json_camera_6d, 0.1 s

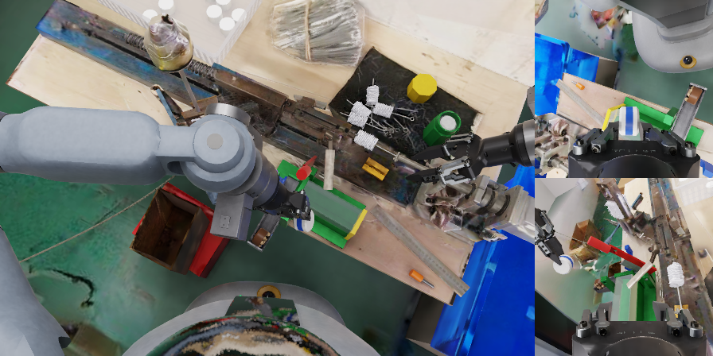R 272 -20 833, -75 18 63, 38 -66 64, 55. L 60 69 806, 42 33 85, -88 -8 47, 27. Camera 1044, 0 -27 -96
{"right": {"position": [0.272, -0.020, 0.833], "rotation": [-0.534, -0.728, -0.431, 0.383, -0.662, 0.644], "gripper": 0.055}, "left": {"position": [0.060, 0.069, 0.806], "rotation": [-0.222, 0.940, -0.258, -0.882, -0.081, 0.465], "gripper": 0.027}}

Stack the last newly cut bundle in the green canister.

{"right": {"position": [0.255, -0.004, 0.821], "rotation": [-0.491, -0.750, -0.444, 0.351, -0.637, 0.686], "gripper": 0.056}, "left": {"position": [0.078, 0.059, 0.799], "rotation": [-0.184, 0.946, -0.266, -0.863, -0.026, 0.505], "gripper": 0.016}}
